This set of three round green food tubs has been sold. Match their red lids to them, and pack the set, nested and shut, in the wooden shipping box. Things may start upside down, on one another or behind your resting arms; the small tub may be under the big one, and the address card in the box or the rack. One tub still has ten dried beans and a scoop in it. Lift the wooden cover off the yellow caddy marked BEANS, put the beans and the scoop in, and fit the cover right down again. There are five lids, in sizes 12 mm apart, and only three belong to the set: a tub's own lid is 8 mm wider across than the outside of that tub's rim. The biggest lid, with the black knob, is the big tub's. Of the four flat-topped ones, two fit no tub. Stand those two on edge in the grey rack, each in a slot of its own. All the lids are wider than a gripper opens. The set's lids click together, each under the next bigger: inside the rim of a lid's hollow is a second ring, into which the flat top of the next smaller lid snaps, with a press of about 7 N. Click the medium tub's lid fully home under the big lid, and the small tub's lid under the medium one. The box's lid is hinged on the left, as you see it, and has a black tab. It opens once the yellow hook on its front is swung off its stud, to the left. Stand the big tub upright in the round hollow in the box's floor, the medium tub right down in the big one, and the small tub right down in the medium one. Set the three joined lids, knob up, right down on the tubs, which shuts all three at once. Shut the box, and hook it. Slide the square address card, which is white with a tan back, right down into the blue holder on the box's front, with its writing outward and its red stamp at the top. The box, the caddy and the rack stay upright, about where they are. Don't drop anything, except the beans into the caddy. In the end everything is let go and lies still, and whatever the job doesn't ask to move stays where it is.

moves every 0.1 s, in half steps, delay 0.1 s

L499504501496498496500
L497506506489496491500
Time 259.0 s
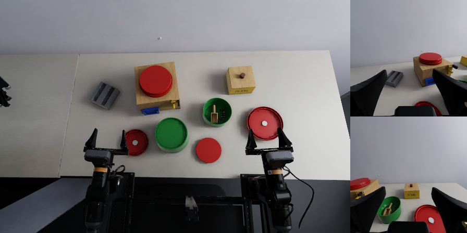C572 R572694300496500600600508504100 L427697304507505600599509492100

L497514508481494485492
L497520511473494479492
L498526513467492473489
L498530513463490469493
L500530511463488466491
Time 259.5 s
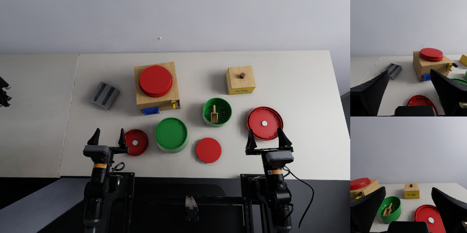C572 R572694300496500600600508504100 L426701306505522597600497496086

L501532513463486466493
L502532511463486466490
L502532511462484467493
L504532510462484467491
L505532509462482467493
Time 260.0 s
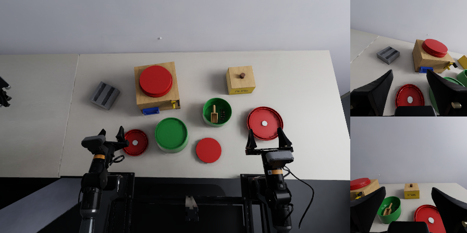C572 R572694300496500600600508504100 L426708308503546589597476509070

L505532509463482466490
L507532510463480466493
L508532509465480467491
L508530509465480467493
L510530507465478467490
